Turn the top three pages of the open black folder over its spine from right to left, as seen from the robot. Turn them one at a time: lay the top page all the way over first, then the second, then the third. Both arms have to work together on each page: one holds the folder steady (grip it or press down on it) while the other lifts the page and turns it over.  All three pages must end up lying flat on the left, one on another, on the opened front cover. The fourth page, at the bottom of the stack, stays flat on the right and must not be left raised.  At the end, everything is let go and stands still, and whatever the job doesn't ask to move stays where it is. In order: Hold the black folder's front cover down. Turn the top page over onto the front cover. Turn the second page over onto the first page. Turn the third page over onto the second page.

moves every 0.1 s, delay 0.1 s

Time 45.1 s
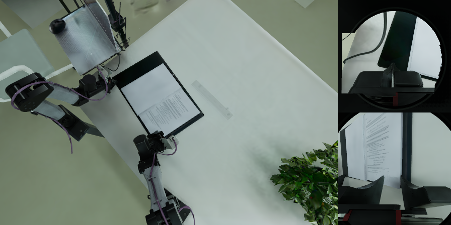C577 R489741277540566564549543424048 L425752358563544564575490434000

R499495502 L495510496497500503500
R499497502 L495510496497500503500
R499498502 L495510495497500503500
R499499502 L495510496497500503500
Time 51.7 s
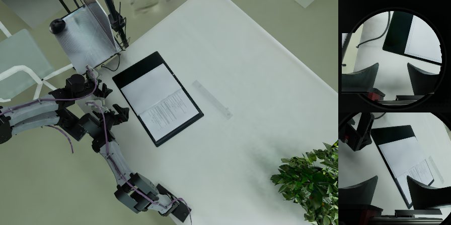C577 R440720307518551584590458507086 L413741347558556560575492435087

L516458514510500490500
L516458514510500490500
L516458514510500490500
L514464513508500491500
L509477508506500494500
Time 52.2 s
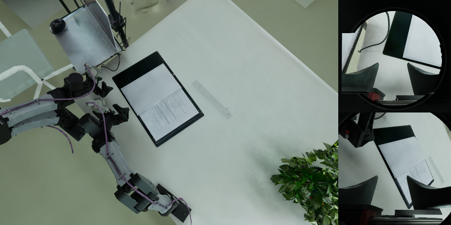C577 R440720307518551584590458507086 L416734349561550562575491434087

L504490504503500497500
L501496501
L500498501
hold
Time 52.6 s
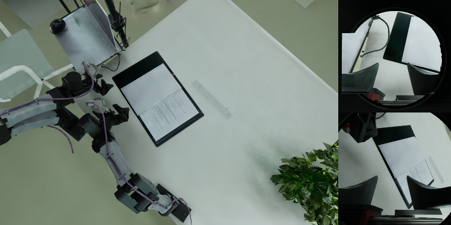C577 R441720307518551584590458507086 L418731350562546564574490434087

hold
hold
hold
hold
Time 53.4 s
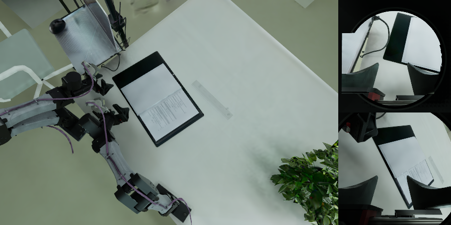C577 R441720307518551584590458507086 L418730351563545564574490434087

hold
hold
hold
hold
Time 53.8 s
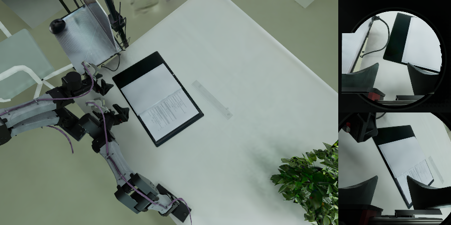C577 R441720307518551584590458507086 L418730351563545564574490434087

done
